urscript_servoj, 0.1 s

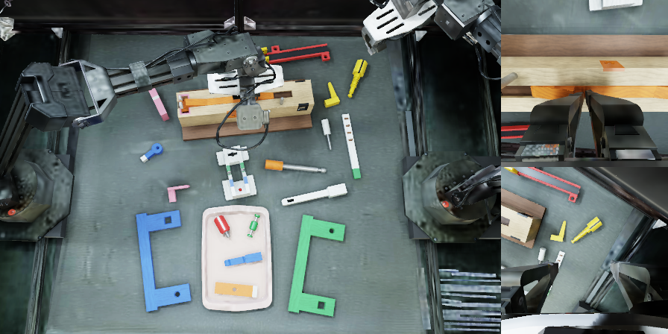R joints -58 -9 13 0 79 3, 274 -290 227, 10 4 -99, 51 -86 2, 61. L joints 24 39 -28 1 79 106, 218 -15 86, 1 1 -100, -12 99 0, 1. Camera -180 -17 993, 25 -1 -97, 1 -100 1
servoj([-1.0051, -0.1558, 0.2349, -0.0026, 1.3825, 0.0494]) # right
rq_move(0) # right
servoj([0.4108, 0.6851, -0.4881, 0.0107, 1.3778, 1.8436]) # left
rq_move(252) # left

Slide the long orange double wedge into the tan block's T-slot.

servoj([0.4064, 0.7149, -0.5559, 0.0036, 1.4082, 1.8407]) # left
rq_move(248) # left
